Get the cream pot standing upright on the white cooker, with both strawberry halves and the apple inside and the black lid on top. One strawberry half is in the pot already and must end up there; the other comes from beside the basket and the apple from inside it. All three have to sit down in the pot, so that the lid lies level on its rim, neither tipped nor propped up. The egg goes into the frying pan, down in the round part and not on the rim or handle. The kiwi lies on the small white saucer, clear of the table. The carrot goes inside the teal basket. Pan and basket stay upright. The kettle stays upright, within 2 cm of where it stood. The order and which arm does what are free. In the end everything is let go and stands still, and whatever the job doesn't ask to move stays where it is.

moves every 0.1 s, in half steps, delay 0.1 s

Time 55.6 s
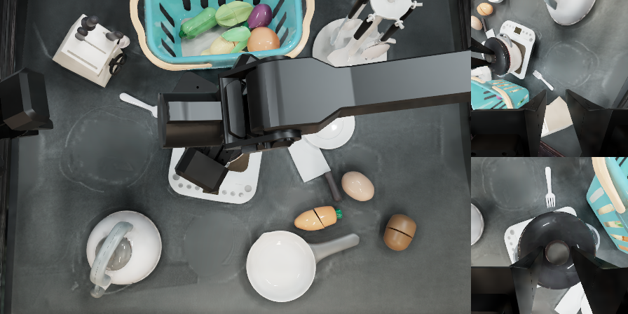C584 R492649278470594515549501587043 L435632274542591505412542479025

hold
hold
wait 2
R500492500
R500484500
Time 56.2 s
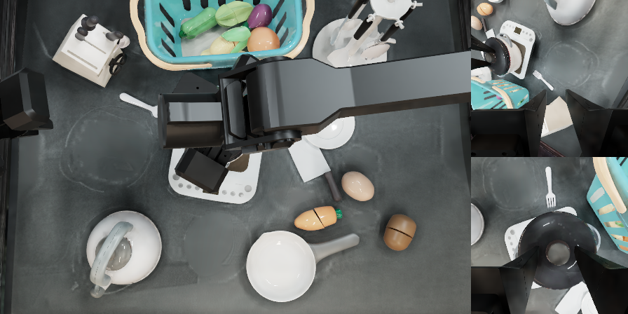C584 R492649278470594515548501587046 L435632274542591505412542479025

R500478500
R500480500
R500476500500500500519
R500472500500500500519
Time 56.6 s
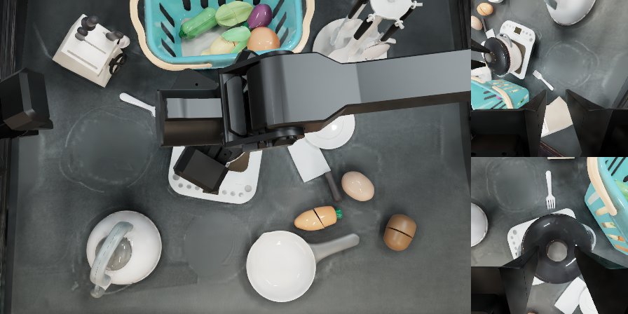C584 R492645278470594515548501587052 L435632274542591505412542479025

R500480500500500500508
R500494500
hold
hold
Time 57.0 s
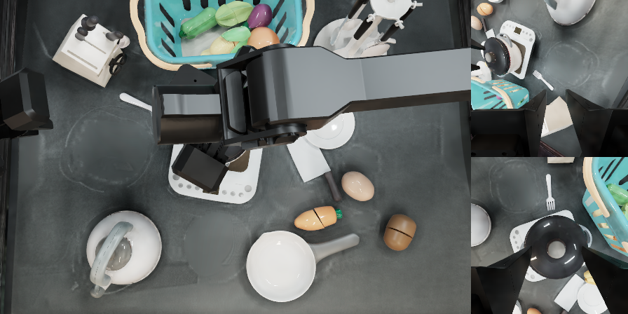C584 R492642278470594515548501587065 L435632274542591505412542479025

hold
R504500496
R517506487496500496500
R537514474492498492500
R558522461489498487500
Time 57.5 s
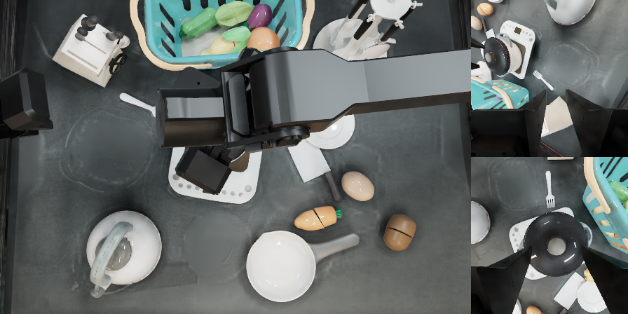C584 R495643277472595514548501588065 L435632274542591505412542479025

R577528450487498483500
R593532447485500479500
R609536445485500477500
R619538450485500475500
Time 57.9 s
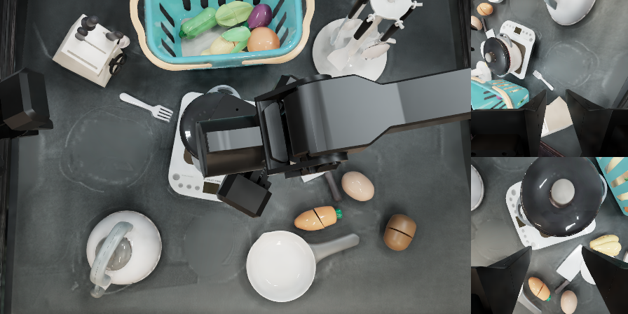C584 R511648267483598505548503588065 L435632274542591505412542479025

R624540454487502473500
R626538462489502475500
R622536470489502477500
R611534478491502478500
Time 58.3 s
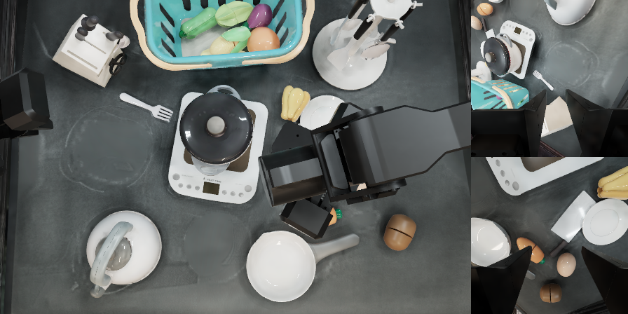C584 R536655258500600497550502587065 L435632274542591505412542479025

R593528485493504482500
R571520490495502486500
R544512496498502492500
R518504499
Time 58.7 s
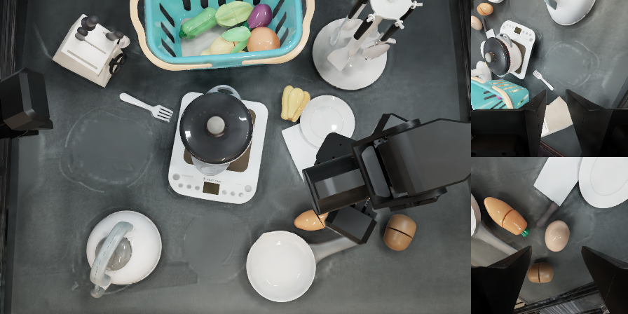C584 R553660256512599493551500586065 L435632274542591505412542479025

R504502500
hold
hold
hold
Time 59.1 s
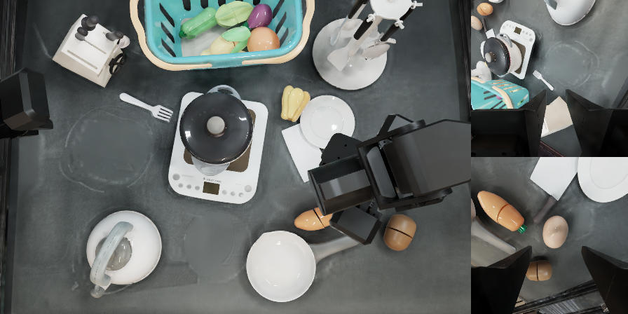C584 R555660255512599492551500586065 L435632274542591505412542479025

hold
R498518500
R496558500
R498588500
R502578500
R502536500
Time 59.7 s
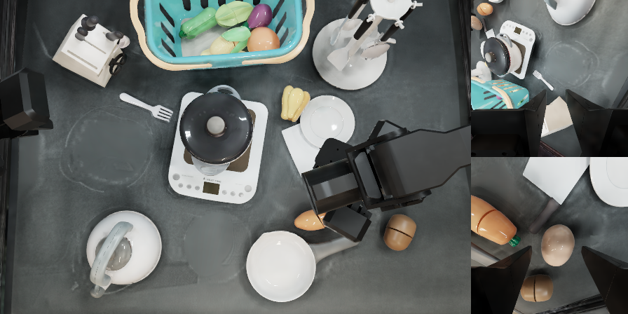C584 R554671255512599492552500586065 L435632274542591505412542479025

R500508500
hold
hold
hold
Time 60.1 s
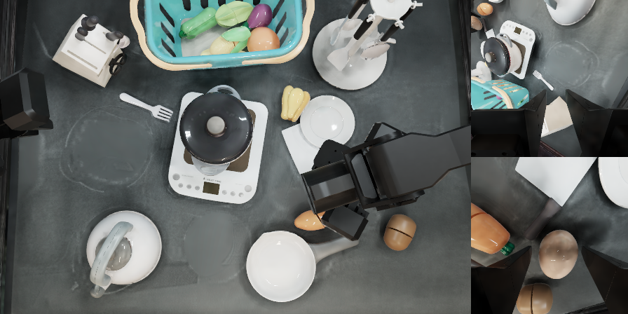C584 R555674256512599492552500586065 L435632274542591505412542479025

hold
R500500500500500498495
R500500500500500500495
R500500500500500500492
R500502500500500500492
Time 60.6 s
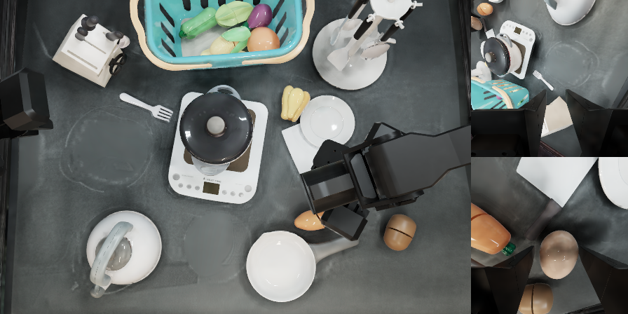C584 R555674256512599492552500586057 L435632274542591505412542479025

R498500498500500500492
R500500500500500500492
R500500500500500500492
R500500500500500500492
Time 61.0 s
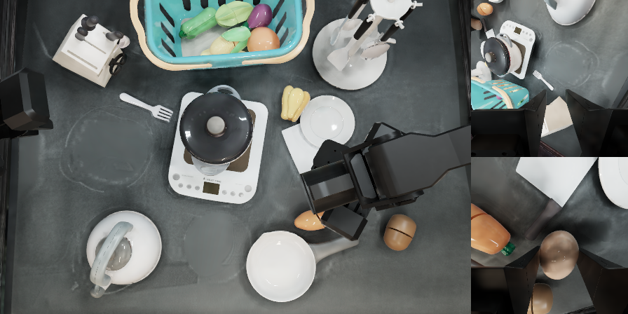C584 R555674256512599492552500586042 L435632274542591505412542479025

R500500500500500500495
R500500500500500500495
R500490500500500500492
R500478500500500500495
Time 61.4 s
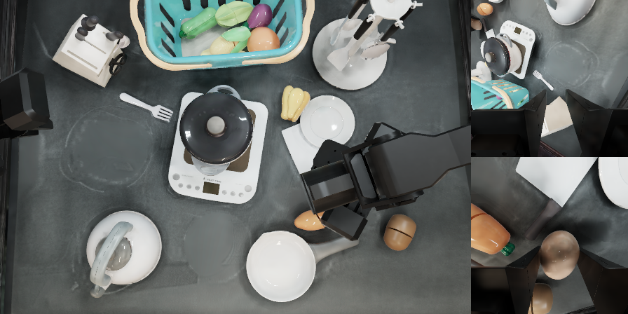C584 R554674255512599492552500586041 L435632274542591505412542479025

R498472500500500500495
R500472500500500500495
R500474500500500500506
R500474500
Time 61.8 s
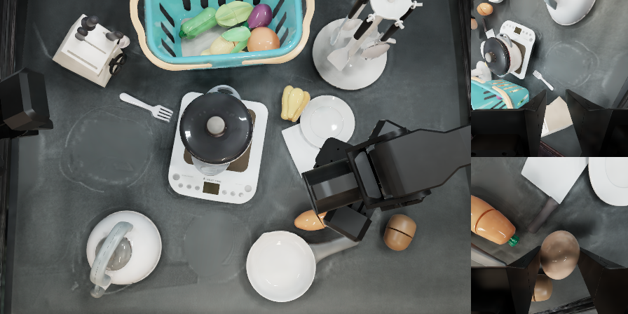C584 R555669256513599493552500586040 L435632274542591505412542479025

R500474500
R500474500
R500484500
R500494500
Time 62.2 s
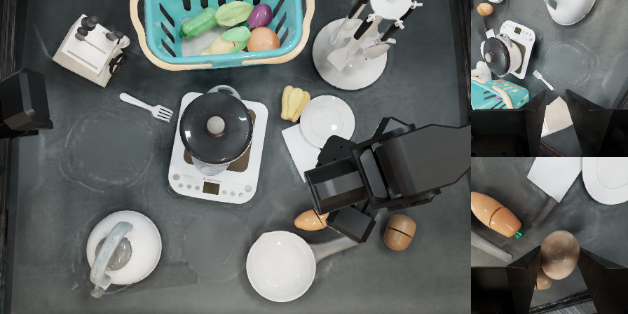C584 R555664256513599493552500586040 L435632274542591505412542479025

hold
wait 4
R496498498
R483494489500508500500
R465490476500516502500
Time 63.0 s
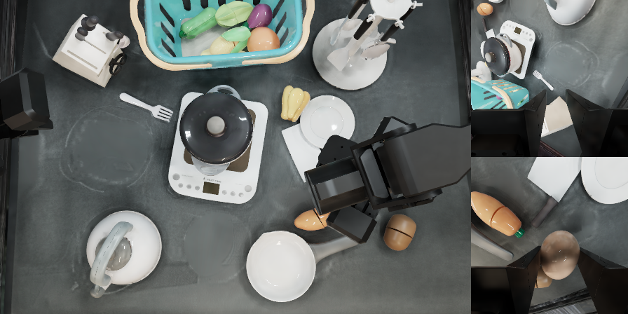C584 R554664255513599493552500585040 L435632274542591505412542479025

R450486463500524502500
R438484455500530502500
R431482446500534500500
R429484438498538500500
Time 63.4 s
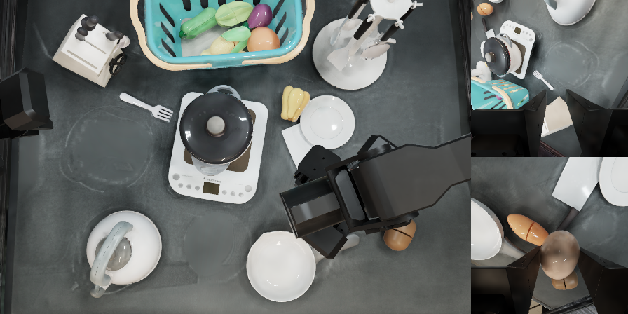C584 R543661248509599491566501575040 L435632274542591505412542479025

R429488434498540500500
R433492433498540500500
R439496433498538500500
R447498435496536500500
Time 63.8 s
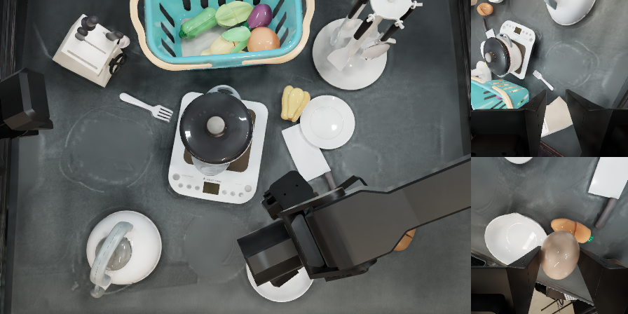C584 R529659235507599489584501555040 L435632274542591505412542479025

R457500442496532500500
R464502450498528500500
R476502463498520498500
R487504479498512498500
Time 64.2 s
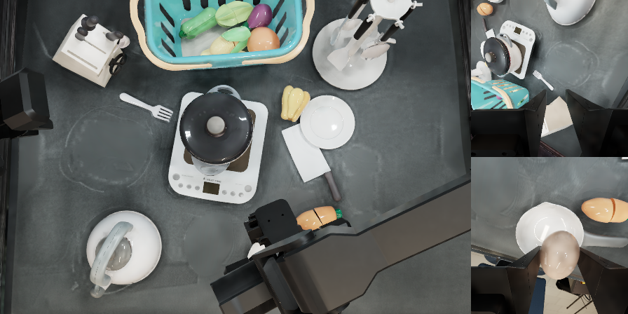C584 R521660224504599486593501536040 L435632274542591505412542479025

R494500494
hold
hold
hold
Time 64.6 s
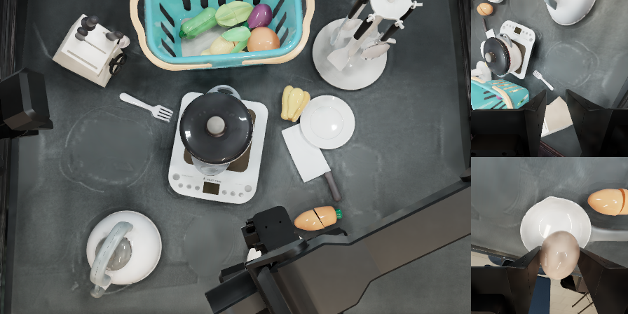C584 R520660222504599486594501533040 L435632274542591505412542479025

hold
R498528498
R496578498
R500594500
R502556500
R500512500
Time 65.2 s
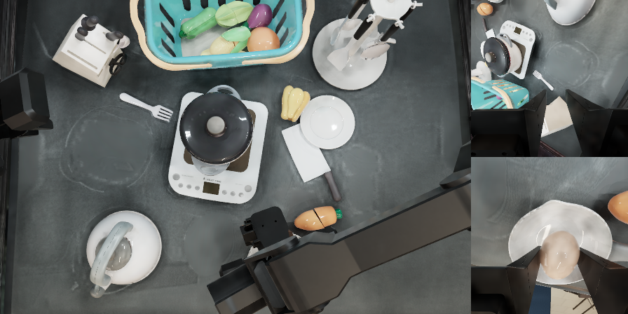C584 R519673222504599486595501533040 L435632274542591505412542479025

hold
hold
hold
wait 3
R500500498500500500519
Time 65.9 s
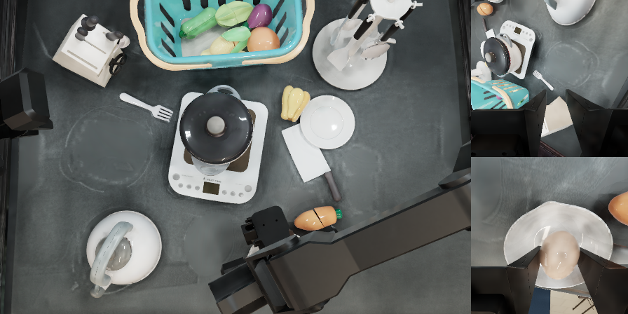C584 R520673222504599486595501533040 L435632274542591505412542479025

R500500500500500500519
R500498500500500500511
hold
hold
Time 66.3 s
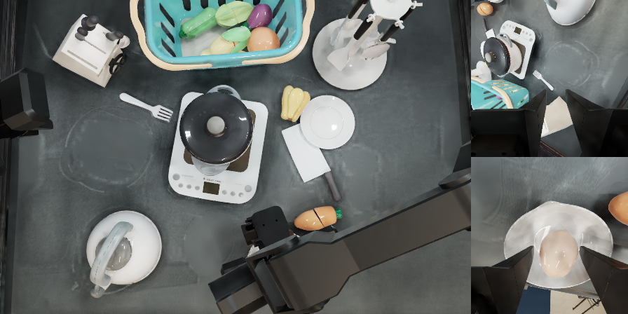C584 R520673222504599486595501533059 L435632274542591505412542479025

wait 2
R500488498
R500476500
R500470500
R500470502
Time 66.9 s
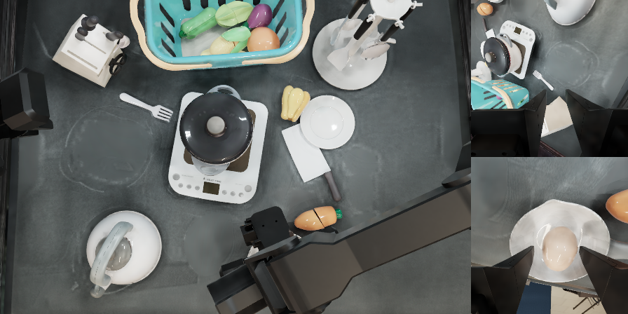C584 R520670222504599486595501532059 L435632274542591505412542479025

R502474502500500500508
R500474500500500500508
R502476500
R502476500
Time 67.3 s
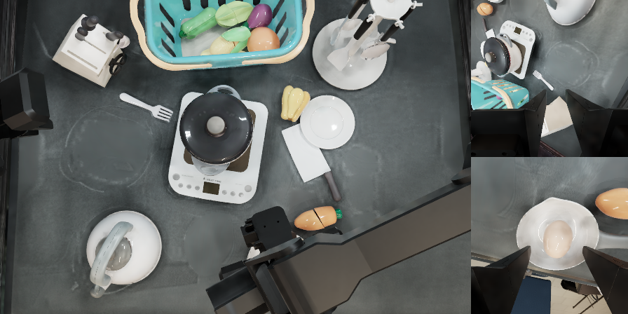C584 R520665222504599486595501532068 L435632274542591505412542479025

R502478500
R500476500
R500476500
R500476500
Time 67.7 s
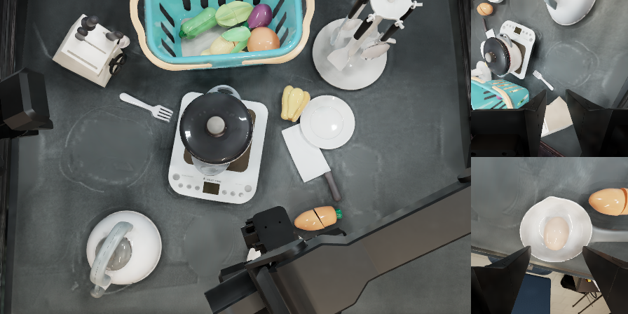C584 R520660222504599486595501532067 L435632274542591505412542479025

R500486500
hold
hold
hold
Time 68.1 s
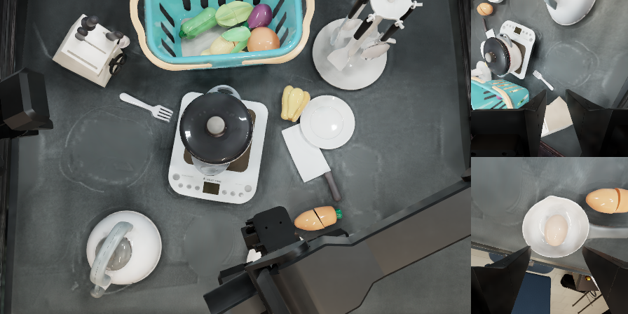C584 R520658222504599486595501532067 L435632274542591505412542479025

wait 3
R504502500
R516500501504506498500
R530502499506512494500
R544502498510520493500
R558504499512524493500
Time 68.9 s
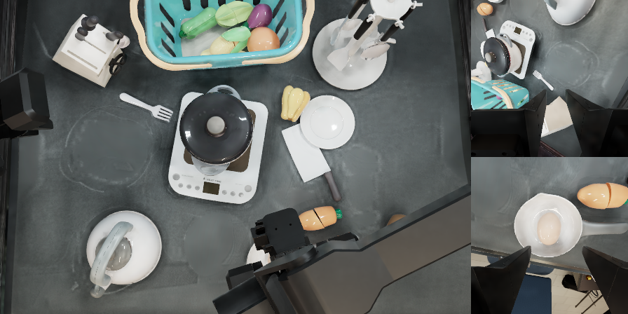C584 R524658222506599488596497527067 L435632274542591505412542479025

R568506503516528491500
R576506508518532491500
R583506512520534493500
R587508516522536495500
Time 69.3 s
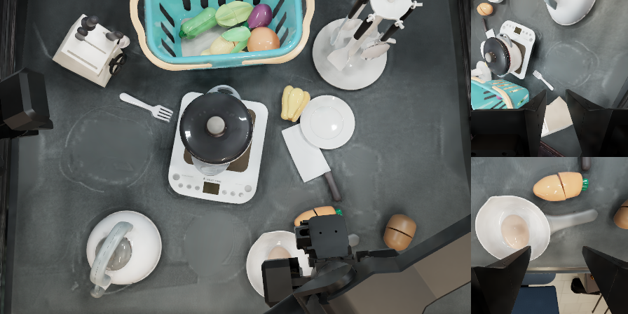C584 R538659223510599499599490506067 L435632274542591505412542479025

R589510524524536495500
R585508528524534499500
R580508534522534501500
R574510536522532503500
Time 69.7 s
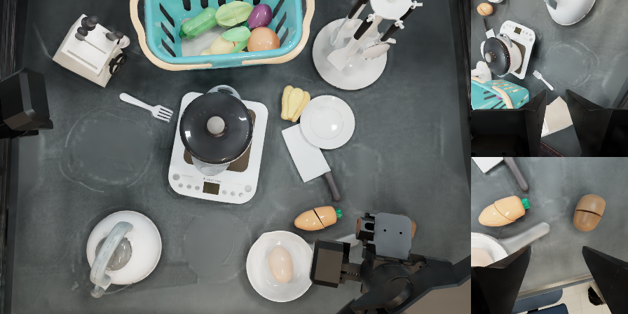C584 R555661228513598513598489481067 L435632274542591505412542479025

R566510535520528505500
R554508533518524507500
R545506528514520507500
R533504522512514505500
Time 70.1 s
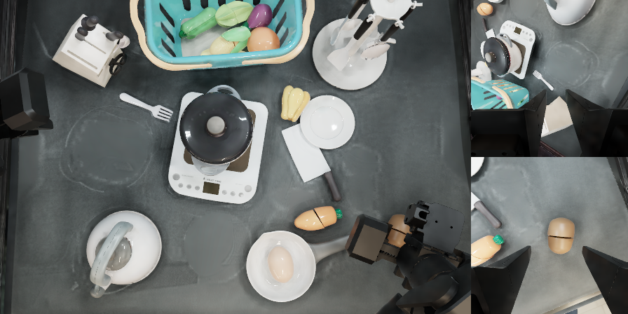C584 R568662235513596523592497462067 L435632274542591505412542479025

R519504515508508502500
R508502506
hold
hold
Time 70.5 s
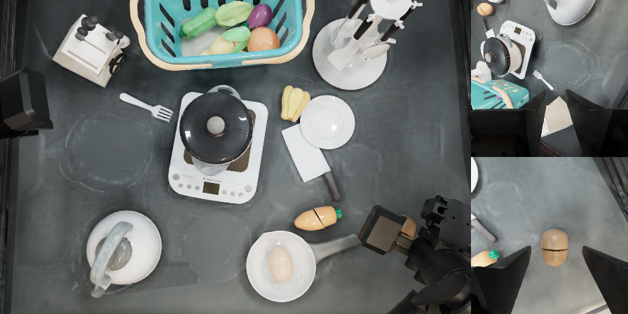C584 R571663237512596527590500457067 L435632274542591505412542479025

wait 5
R498522498
R498566498
R500580500
R500546500
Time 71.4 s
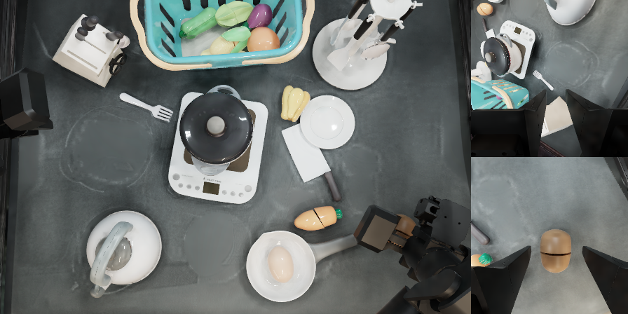C584 R571670237512596527590501457067 L435632274542591505412542479025

R500510500
hold
hold
hold
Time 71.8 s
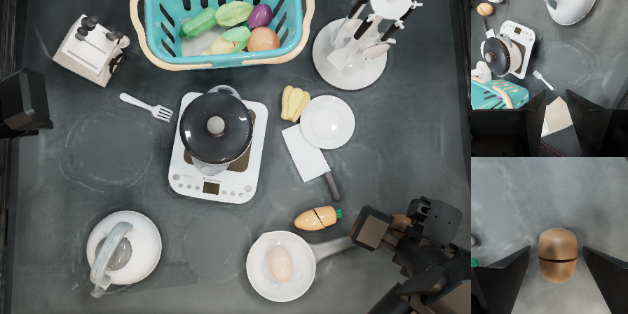C584 R571674237512596527590501457067 L435632274542591505412542479025

R500500500500500500495
R500500500500500500495
R500500500500500500492
R500500500500500500492
R500500500500500500492
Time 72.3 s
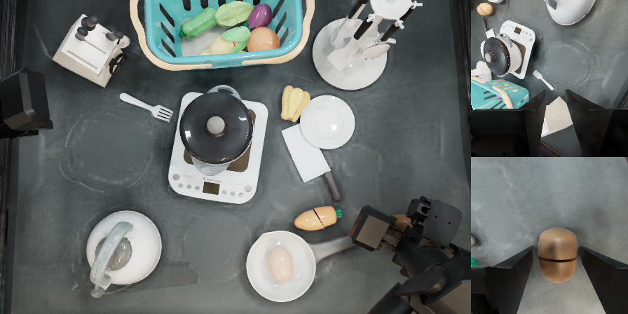C584 R571674237512596527590501457054 L435632274542591505412542479025

R502500502500500500492
R500500500500500500492
R500502500500500500492
R500500500500500500495
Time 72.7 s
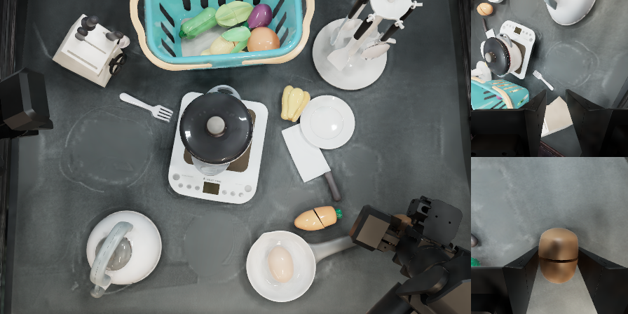C584 R571674237512596527590501457043 L435632274542591505412542479025

R500500500500500500495
R500490500500500500492
R500480500500500500495
R500474500498500500495
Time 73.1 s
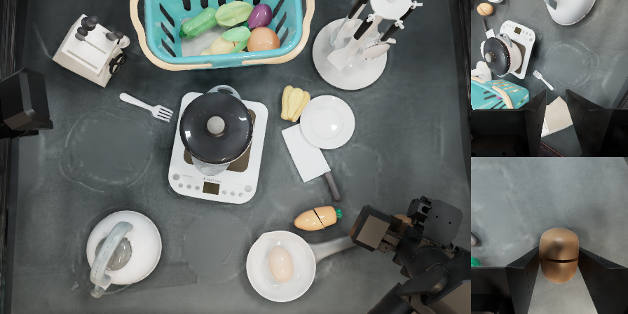C584 R571673237512596527590501457041 L435632274542591505412542479025

R500474500500500500495
R502474500500500500506
R500474500
R500486500
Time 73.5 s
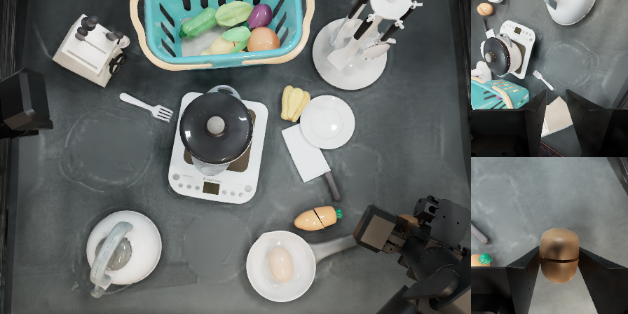C584 R571668237512596527590501457041 L435632274542591505412542479025

R500494500
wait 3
R496500502
R483502511498496500500
R469502524498492500500
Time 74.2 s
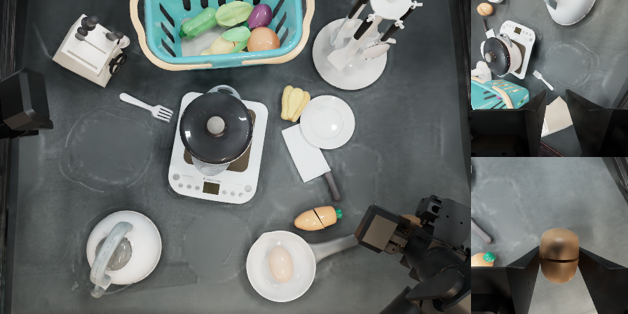C584 R571666238512596526590501457041 L435632274542591505412542479025

R454502538496488500500
R445502551496486502500
R439502563496484502500
R436502575498482502500
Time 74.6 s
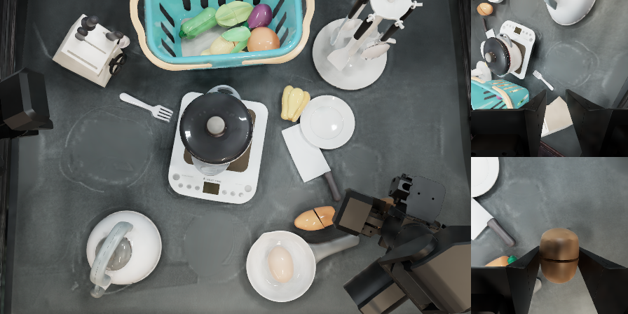C584 R561667246510597524594499465041 L435632274542591505412542479025

R438500585500482502500
R443500593502480502500
R451498598502480502500
R459498598502482500500
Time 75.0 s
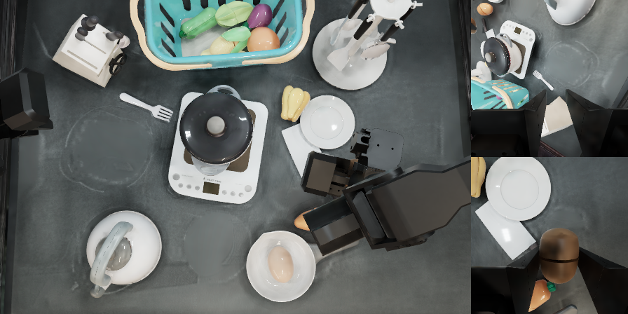C584 R550667263506597525597500477041 L435632274542591505412542479025

R467498594504484500500
R476498585506486500500
R484498571506488498500
R491498554504490498500
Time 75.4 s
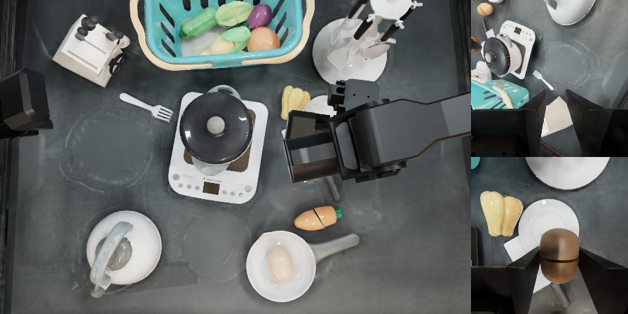C584 R544667280504596527599500487041 L435632274542591505412542479025

R496498532
R497498514
R500500502
hold
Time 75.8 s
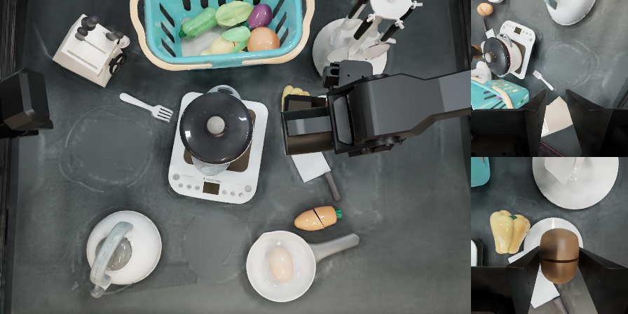C584 R543667286504596528600499491041 L435632274542591505412542479025

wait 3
R500512502
R498536500
R500544500
R500526500
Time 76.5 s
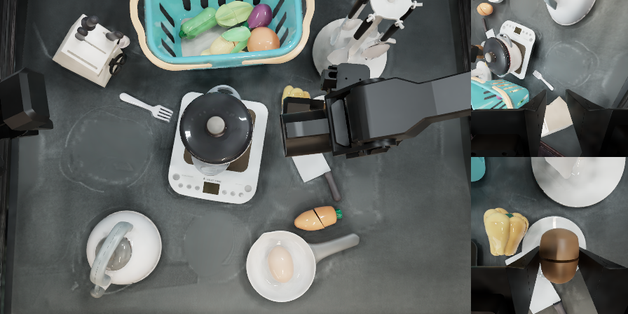C584 R543671286503596528600499491041 L435632274542591505412542479025

R500506500
hold
hold
hold
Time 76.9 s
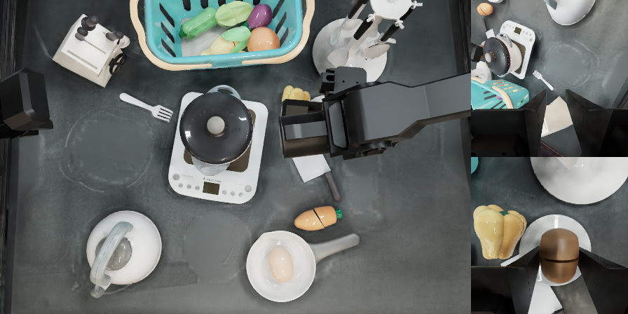C584 R543673286503596528600499491041 L435632274542591505412542479025

hold
hold
hold
R498500500500500500520
R498500500500500500520
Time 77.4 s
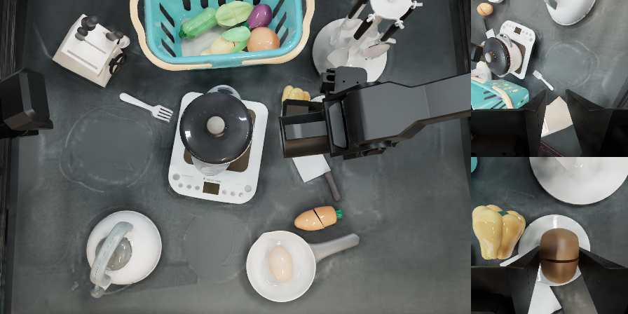C584 R543673286503596528600499491045 L435632274542591505412542479025

R500500500500500500511
hold
hold
hold
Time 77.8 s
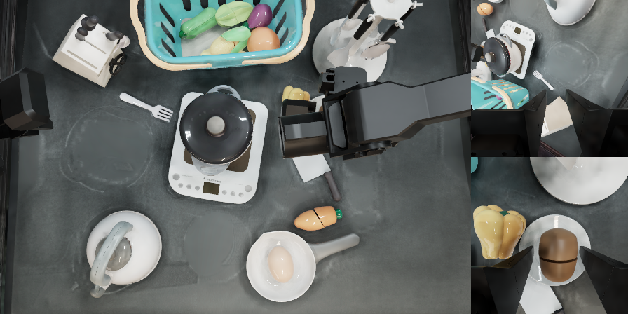C584 R543673286503596528600499491060 L435632274542591505412542479025

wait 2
R500488500
R500476500
R498470500
R500468500
R500470498500500500495
